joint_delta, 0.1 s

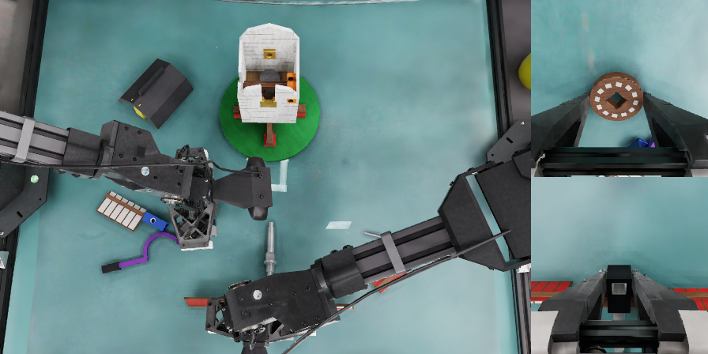R joints 21 44 -24 13 75 -72, -226 -3 30, -15 -12 -98, 0 99 -12, 22. L joints -7 14 28 -1 47 -11, -46 112 14, -1 0 -100, -100 -9 1, 49. Camera -165 -11 786, 22 2 -98, 1 -100 -2

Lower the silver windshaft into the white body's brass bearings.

R498485477498537506478 L502469485501545501458
